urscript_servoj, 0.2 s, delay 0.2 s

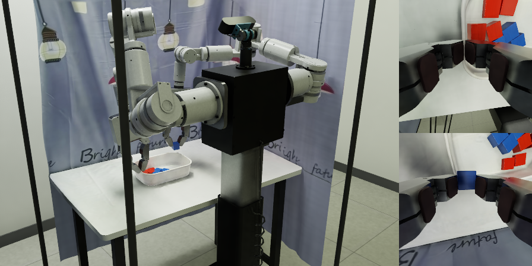R joints 11 96 -1 -67 -77 -86 89, 494 -38 113, 0 11 -99, 31 94 10, 34. L joints -58 103 -123 99 -3 48 -27, 436 205 63, -10 -12 -99, -13 -98 14, 17. Camera -1034 1085 863, 72 -60 -34, -64 -77 0
servoj([0.1850, 1.6690, -0.0252, -1.1743, -1.3484, -1.5027, 1.5570]) # right
rq_move(169) # right
servoj([-1.0104, 1.8011, -2.1537, 1.7232, -0.0458, 0.8368, -0.4743]) # left
rq_move(213) # left

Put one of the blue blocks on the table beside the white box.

servoj([0.1242, 1.5047, -0.0454, -1.1662, -1.3285, -1.5287, 0.8665]) # right
rq_move(171) # right
rq_move(214) # left
